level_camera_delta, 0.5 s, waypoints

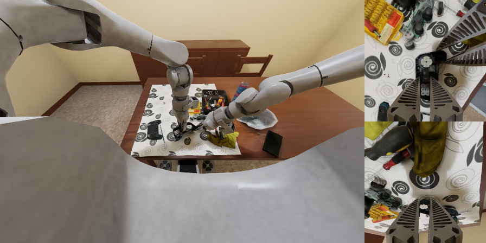R 87 531 379, -47 84 26, -49 0 -87, 31. L -9 532 386, 0 100 1, 50 1 -87, 27. Base. Head 0 51. Camera 560, -1 77 64, 100 1 0

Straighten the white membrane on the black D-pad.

R500500500500500500496 L544490519499500500499
